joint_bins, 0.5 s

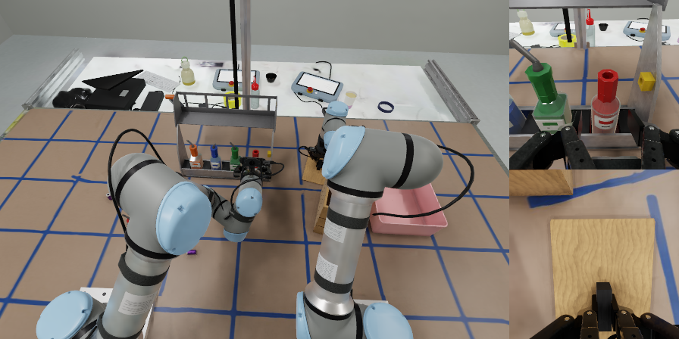R joints 82 -54 90 -127 -90 188, 682 -340 19, 0 1 -100, 27 96 0, 17. L joints -127 -130 -111 29 121 -19, 575 -45 125, 89 -2 -46, -2 -100 0, 57. Camera -110 -63 949, 63 1 -78, 4 -100 1

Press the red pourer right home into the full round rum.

128 128 128 129 128 128 0 131 139 119 127 126 130 166
